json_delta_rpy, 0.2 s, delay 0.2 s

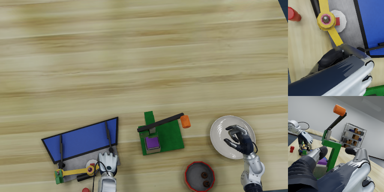R 289 -237 221, 17 95 27, 91 -26 32, 28, tips 12 74 136, 13 115 135, -1 78 86, -15 79 84, -29 84 78. L 235 191 80, 6 17 -98, 100 -5 5, 36, tips -7 75 134, -10 125 133, 4 82 83, 18 84 81, 32 88 73. Camera 71 45 1030, 43 0 -90, -5 -100 -2

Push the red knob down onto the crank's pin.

{"right": {"grip": 0.32}, "left": {"position": {"x": 9.8, "y": 22.3, "z": 0.8}, "rotation": {"roll": 2.0, "pitch": -5.9, "yaw": -4.4}, "grip": 0.44}}
